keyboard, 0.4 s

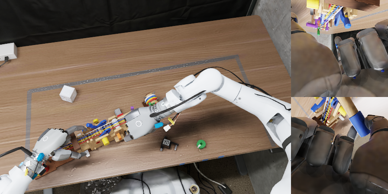R -38 943 343, -20 94 26, 96 15 22, 18, tips -59 -150 230, -57 -176 231, -30 -145 134, -9 -147 131, 10 -153 122. L -237 986 326, 58 79 20, -3 -22 97, 77, tips -72 125 225, -72 216 225, -30 153 127, -9 155 123, 10 161 115. Camera 1131, 0 88 47, 100 0 0

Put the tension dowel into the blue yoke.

R> a32 f16 s26 i1 q6 x18 L> d8 f7 s3 k1 e1 l1 z3
